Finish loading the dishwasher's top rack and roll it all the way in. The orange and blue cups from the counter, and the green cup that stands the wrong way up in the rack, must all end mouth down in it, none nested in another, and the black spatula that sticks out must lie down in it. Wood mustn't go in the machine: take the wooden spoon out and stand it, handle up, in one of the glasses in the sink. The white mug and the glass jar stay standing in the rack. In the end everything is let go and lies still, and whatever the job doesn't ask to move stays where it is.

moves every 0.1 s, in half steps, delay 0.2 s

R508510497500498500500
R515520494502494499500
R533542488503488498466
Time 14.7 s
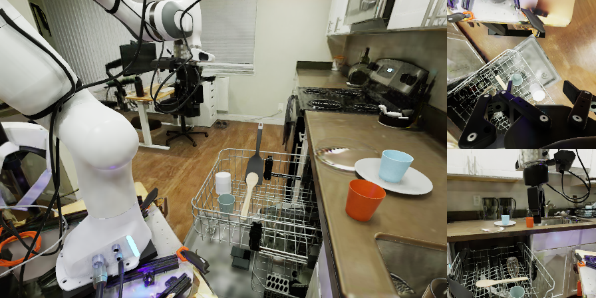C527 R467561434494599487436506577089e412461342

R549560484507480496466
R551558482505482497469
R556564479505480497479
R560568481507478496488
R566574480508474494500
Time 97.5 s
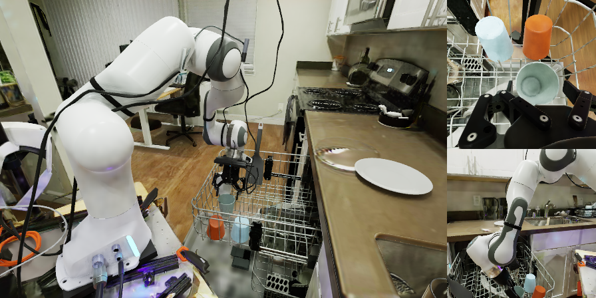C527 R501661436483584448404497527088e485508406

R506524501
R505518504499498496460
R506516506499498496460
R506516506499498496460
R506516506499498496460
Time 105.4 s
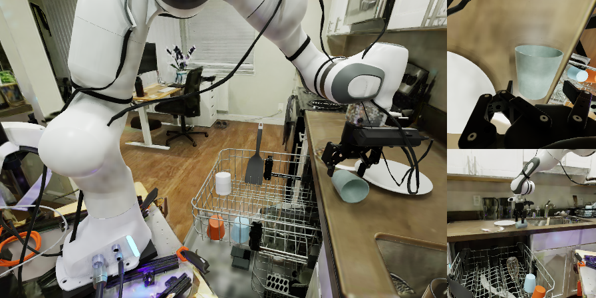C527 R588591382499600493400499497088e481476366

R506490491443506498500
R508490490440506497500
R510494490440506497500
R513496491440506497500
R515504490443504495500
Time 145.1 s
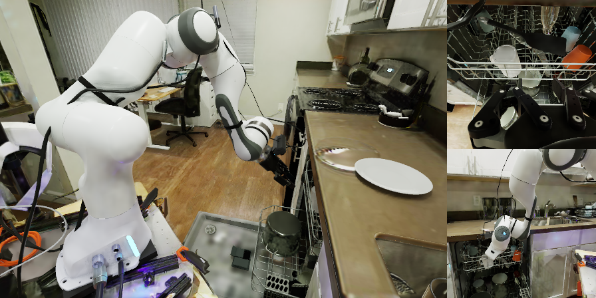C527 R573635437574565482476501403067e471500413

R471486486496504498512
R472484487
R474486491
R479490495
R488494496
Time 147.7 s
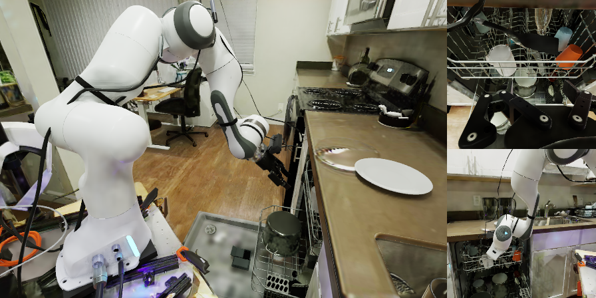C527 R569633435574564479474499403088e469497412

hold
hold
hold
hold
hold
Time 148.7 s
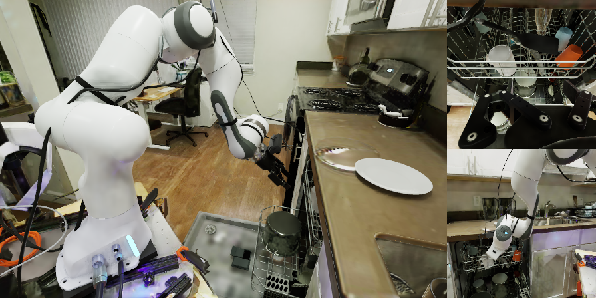C527 R570633435574564479474499403088e469497412

done
